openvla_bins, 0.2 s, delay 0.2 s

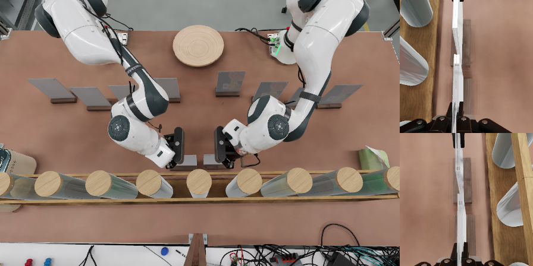R -84 96 879, 38 33 87, 1 93 -36, 7. L 83 95 887, -37 31 87, -1 -94 33, 7. Camera 1046, 0 -35 -94

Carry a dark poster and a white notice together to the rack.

128 128 128 128 128 128 2 128 128 128 128 128 128 0
